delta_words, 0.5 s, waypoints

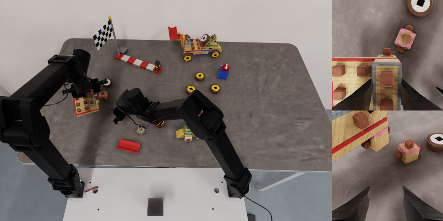R -222 778 491, -79 49 38, 47 8 88, 37. L -319 709 510, -8 96 25, 94 -1 33, 31. Camera 836, 1 86 52, 100 -1 0

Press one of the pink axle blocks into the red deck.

R left 22 away 48 tipaway 3 ccw 13 tipleft 6 close 2 L left 56 up 17 near 6 ccw 9 close 31
